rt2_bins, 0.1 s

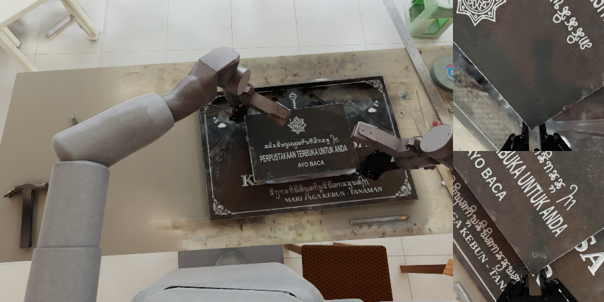R 299 -403 53, 5 26 -96, 85 -52 -10, 14. L 483 -73 52, -1 -15 -99, -83 55 -7, 13. Camera 156 -17 855, 26 0 -96, -6 -100 -2

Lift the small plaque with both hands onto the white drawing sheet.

0 128 128 127 128 129 128 253 127 128 126 128 128 128 255
